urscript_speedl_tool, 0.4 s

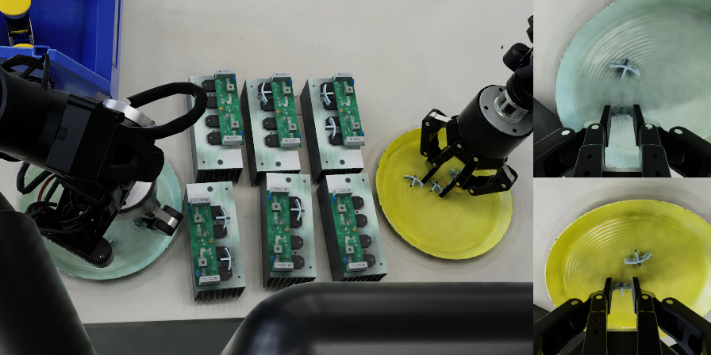R 379 833 385, -12 98 -13, 76 0 -65, 26. L -17 831 316, 8 98 15, -88 0 48, 25. Camera 850, 16 90 40, 98 -17 0

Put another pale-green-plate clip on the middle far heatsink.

speedl(in_tool([0.001, 0.000, 0.000, 0.00, -0.01, 0.00]), a=5) # right
rq_move(255) # right
speedl(in_tool([-0.032, -0.010, -0.075, 0.02, 0.01, 0.19]), a=5) # left
rq_move(255) # left
